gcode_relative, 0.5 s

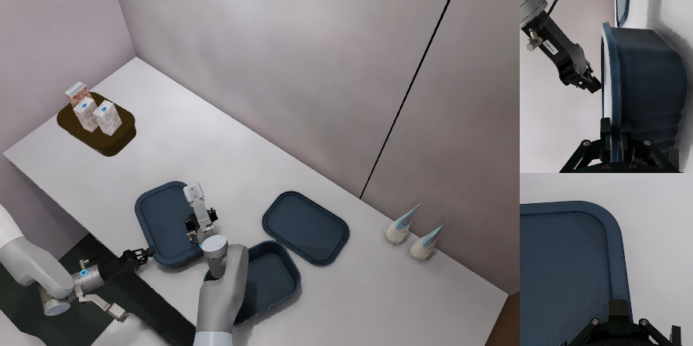R 561 -35 81, 41 71 -57, 86 -50 0, 0. L 396 -8 66, 90 -43 -6, -6 2 -100, 8. Camera 247 -481 1120, 43 31 -85, 59 -81 0

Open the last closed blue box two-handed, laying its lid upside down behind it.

T1 G91 G1 X0.4 Y0.2 Z-1.6
T2 G91 G1 X-0.3 Y0.3 Z0.9 A0.5 B0.4 C0.0 S23.0
